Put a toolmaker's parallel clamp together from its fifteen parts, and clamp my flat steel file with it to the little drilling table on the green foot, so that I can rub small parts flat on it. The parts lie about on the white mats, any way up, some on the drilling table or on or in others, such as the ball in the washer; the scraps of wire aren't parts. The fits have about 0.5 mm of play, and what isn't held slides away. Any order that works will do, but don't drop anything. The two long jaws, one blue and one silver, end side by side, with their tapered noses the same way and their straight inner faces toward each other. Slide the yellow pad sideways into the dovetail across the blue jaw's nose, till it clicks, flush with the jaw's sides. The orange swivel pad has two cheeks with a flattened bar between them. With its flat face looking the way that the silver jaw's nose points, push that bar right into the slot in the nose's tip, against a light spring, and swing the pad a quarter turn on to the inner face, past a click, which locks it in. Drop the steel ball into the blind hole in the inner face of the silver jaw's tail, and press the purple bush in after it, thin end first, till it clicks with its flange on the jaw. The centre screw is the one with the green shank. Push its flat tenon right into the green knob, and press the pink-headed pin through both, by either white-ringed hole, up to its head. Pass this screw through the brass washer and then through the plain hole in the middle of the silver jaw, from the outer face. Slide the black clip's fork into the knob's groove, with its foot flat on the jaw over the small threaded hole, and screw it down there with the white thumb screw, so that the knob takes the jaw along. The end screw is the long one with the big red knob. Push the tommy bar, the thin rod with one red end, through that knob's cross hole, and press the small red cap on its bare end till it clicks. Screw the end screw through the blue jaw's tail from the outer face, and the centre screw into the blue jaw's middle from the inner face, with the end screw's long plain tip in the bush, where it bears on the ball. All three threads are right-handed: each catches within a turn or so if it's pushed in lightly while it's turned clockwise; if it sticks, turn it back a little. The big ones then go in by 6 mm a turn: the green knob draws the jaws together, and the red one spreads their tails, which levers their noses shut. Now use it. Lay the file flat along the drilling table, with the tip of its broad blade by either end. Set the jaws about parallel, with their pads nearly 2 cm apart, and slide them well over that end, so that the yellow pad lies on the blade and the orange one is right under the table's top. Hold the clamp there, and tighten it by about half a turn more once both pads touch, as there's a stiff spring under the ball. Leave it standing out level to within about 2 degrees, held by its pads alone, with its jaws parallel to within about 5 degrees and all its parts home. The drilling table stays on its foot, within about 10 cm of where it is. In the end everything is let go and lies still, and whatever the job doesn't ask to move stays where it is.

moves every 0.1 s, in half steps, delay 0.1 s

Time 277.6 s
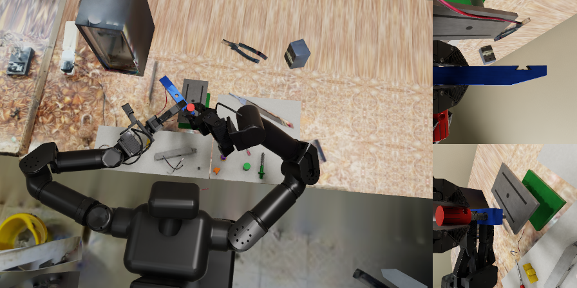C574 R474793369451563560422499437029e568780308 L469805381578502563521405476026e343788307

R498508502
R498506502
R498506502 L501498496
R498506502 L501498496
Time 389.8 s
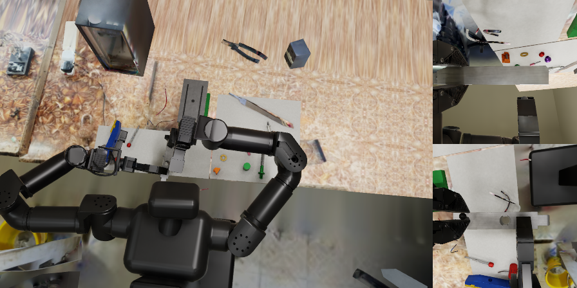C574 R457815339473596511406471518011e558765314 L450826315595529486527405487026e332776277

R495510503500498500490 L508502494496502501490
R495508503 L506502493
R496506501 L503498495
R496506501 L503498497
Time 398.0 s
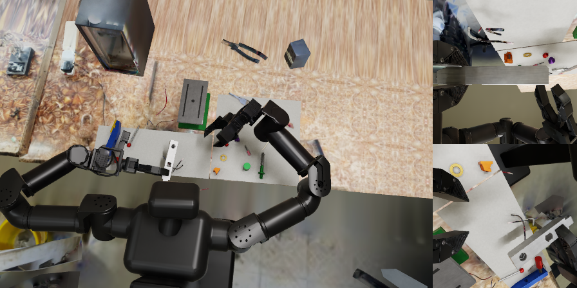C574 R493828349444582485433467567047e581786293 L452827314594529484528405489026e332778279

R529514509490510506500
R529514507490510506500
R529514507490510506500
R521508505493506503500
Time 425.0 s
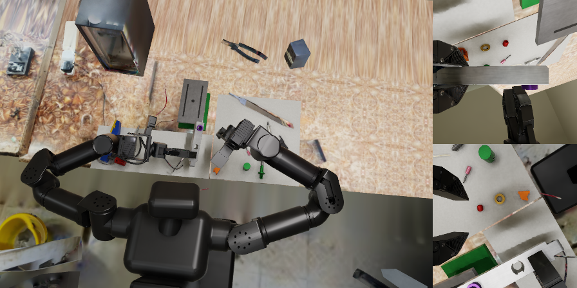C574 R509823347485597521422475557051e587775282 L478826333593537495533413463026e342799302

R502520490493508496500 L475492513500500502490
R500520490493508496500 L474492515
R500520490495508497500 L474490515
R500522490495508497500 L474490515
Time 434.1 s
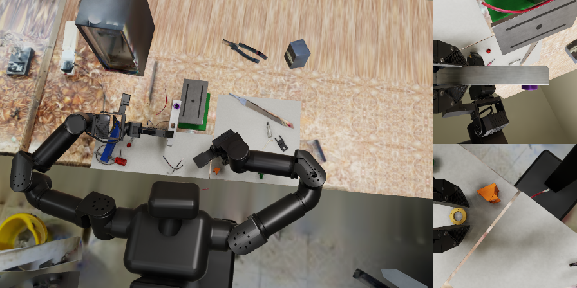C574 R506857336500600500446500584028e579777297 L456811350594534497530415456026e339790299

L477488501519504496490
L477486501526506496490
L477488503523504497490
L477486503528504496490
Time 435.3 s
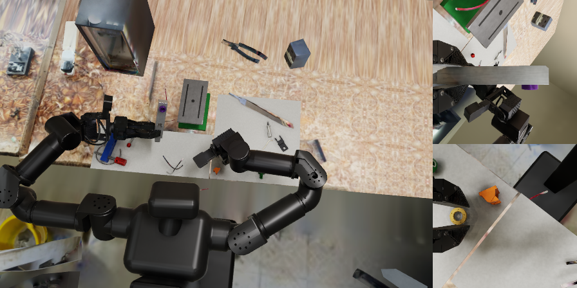C574 R506854336500600500446500584028e579776297 L446804351597526500515444418026e333780285

R501468504 L496498499511502498490
R499470504 L496498499511502498490
R500470502 L496498499509502498490
R500472502 L496500499507502497490
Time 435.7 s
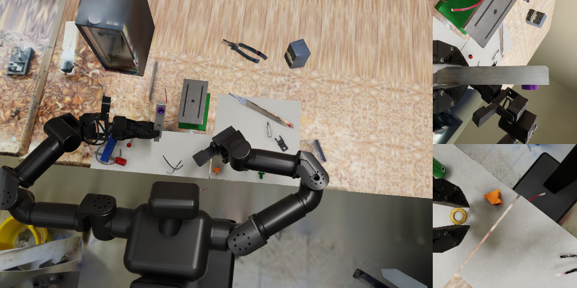C574 R506848336500600500446500584028e579773296 L445804351597524501513450414026e333779284

R499472506498500502490 L496500499509502498490
R499472506495500503490 L498500500511502498490
R499470512495502503490 L498500500509502498490
R500470510495502503490 L498500498509502498490
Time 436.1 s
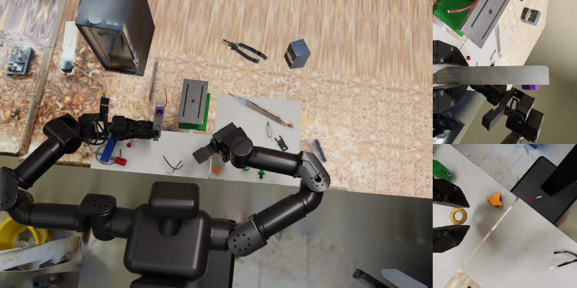C574 R506842336499600497446502584028e579772296 L444803351597523500511455411026e332778282

R498470510495502503490 L497500497511502498490
R498470510495500503490 L497500497509502498490
R498470510495500503490 L498500500508502500490
R498474510 L498500500508502500490
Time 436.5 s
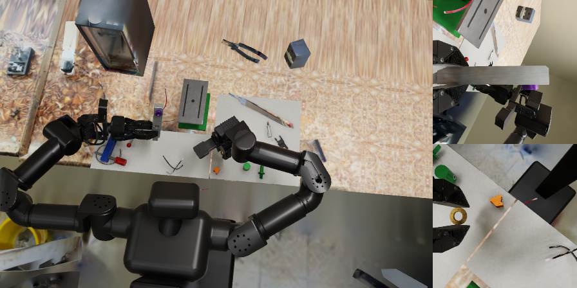C574 R506837337497600492446505584028e579770296 L443803351598522500509461408026e332777281

R496474509496502501490 L498498498509502498490
R496472507494504499490e486470509 L498500498509502498490
R496470509497504497490e484462509 L498500498511502498490
R497470512499504496490 L498500500511502498490
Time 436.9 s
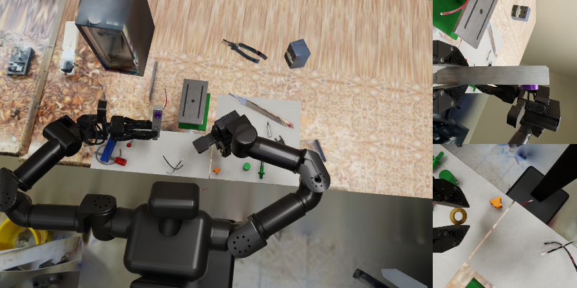C574 R505831338496599488448508585028e577767297 L443803351598521500507467406026e332777281

R498470510497504495490 L498500498509502498490
R496472509497504497490 L500500498509502498490
R494470509497504497490 L500500498509502498490
R496474507497504497490e483464504 L498500498509502498490
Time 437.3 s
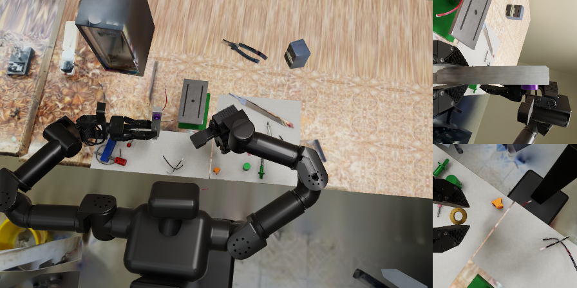C574 R505825339499599486450512586028e574762299 L443802351598519500505474404026e332777280

R494474507499504494490e479454503 L498500498511502498490
R498470510503504488490 L500500498511504498490
R494470507503502488490 L500500498511504498490
R494472507501504488490 L500500500511502496490
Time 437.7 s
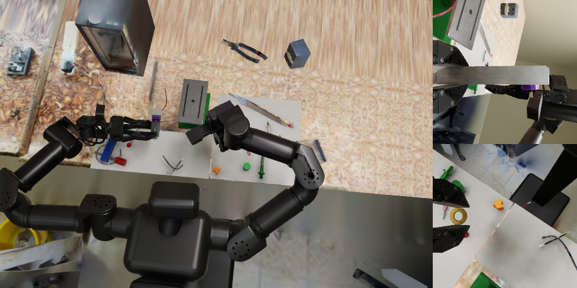C574 R504820340503599485453515587028e570754300 L443802350598518499503481402026e332777280

R494472507501504488490e464448504 L500500500511502496490
R494472509503502488490e464442498 L500502500511502498490
R500476510504502491490 L500500500509502498490
R496480507505500489490 L500500498511504496490
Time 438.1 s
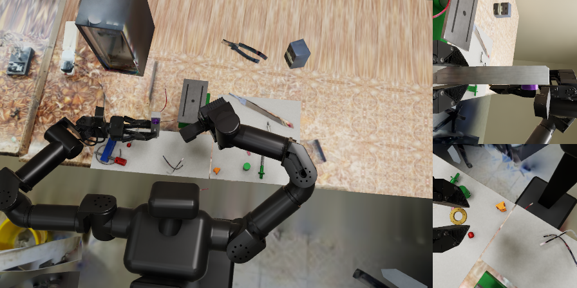C574 R503814341510598485455518588028e563746301 L443802350599516499501489401026e332777280

R493478505504498482490 L502502498515504497490
R491472504506496481490e446440496 L502502498517504496490
R491472504506498483490e445436487 L502500498517504496490
R498478508505500487490 L502502500511502498490
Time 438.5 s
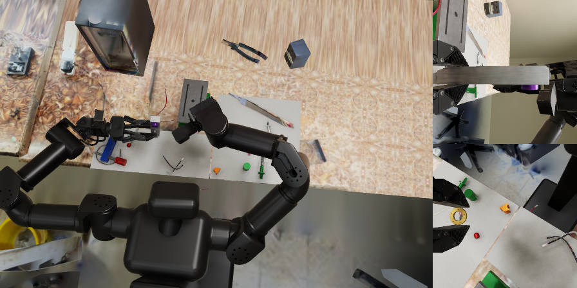C574 R501810341521597488456520587028e556739301 L443802350599514498497500400026e332779281

R493482505505494487490 L504502499513502497490
R487480501504488484490 L504500499520504494490
R484476500504486481490e440448482 L507504497520506494490
R487482501505492487490e448450476 L504502499513504497490
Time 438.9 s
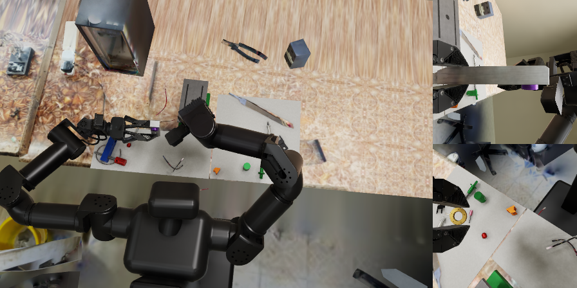C574 R499805341531595492453523585028e549732300 L444802350599513496495512401026e332780283

R489482504505486489490 L507502497517504496490
R484484498500478492490 L509504496524504495490
R481488496500478492490 L511506496522506495490
R477492495498476500490e483482486 L515506497524506493490
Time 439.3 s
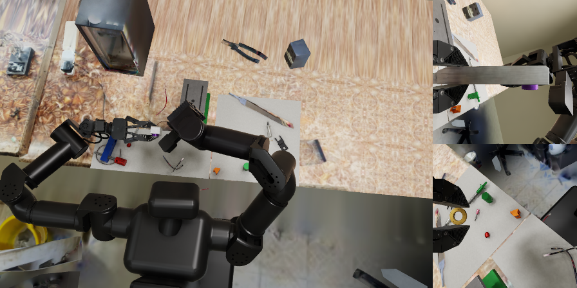C574 R496802340539592497445526579028e542726297 L445803349599511494492527404026e333784285

R473496492494472507490e493486484 L517506496530508493490
R484496498497480505490 L515506497522506495490
R483502494495480511490 L517504498522506493490
R476504490492474519490 L522508495531508491490
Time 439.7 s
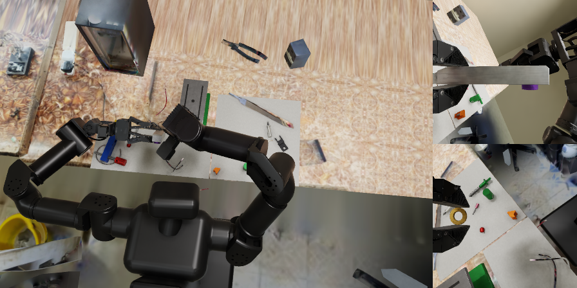C574 R492801338536593500431526567028e541724295 L448804348599509491488544411026e335789289

R485504494495484513490e514500493 L528510494533508491490
R496504501499496506490e495488487 L528510494530506493490
R503500505 L522504495520506492490e515538516
L521504497520506492490e517542516
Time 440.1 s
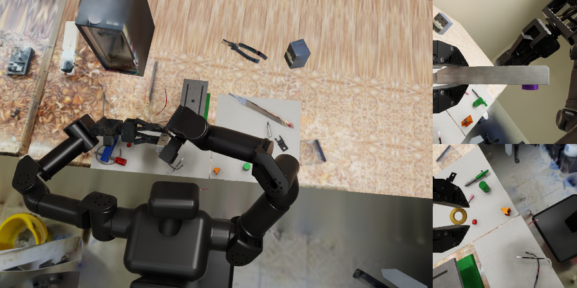C574 R489802337529596500423523559028e544724294 L453806347599507487486563424026e338796295

L524510495524506493490
Re486488491 L524508495522506493490
Re484486488 L524504495520504492490
L526504496522504493490
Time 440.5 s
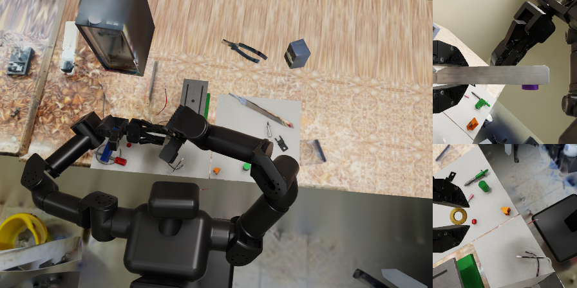C574 R489802337528596500423523559028e543723293 L458809346599506484485575436026e341803299

L526506494522506493490
L519500496514504493490
R493502496499494506490 L519500498513504495490
R487506493497488512490e515504495 L521504497520504494490
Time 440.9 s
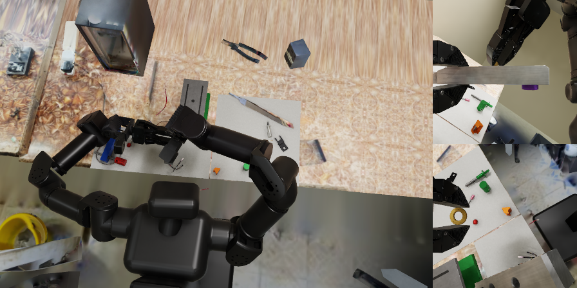C574 R489802337528596501422522559028e543722292 L462811345598506481485584447026e345808302

R488506491494486515490 L526504496520506492490
R494506492495490511490 L522502495516504493490
R493508494497490512490 L523502497516504493490
R489508493497488514490 L524502495518504494490
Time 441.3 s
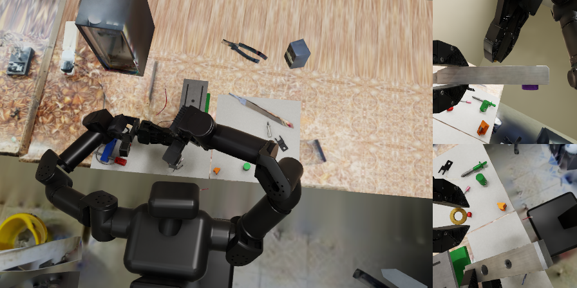C574 R486803336519598500416516552028e547724292 L466813344598506479486590459026e349812305

R490508491496488516490 L528504494518504494490
R490508491496488516490 L526502494518504494490e530534511
R492508492497488514490 L526504496516504493490e533534510
R493508494497490514490 L524506493514504493490
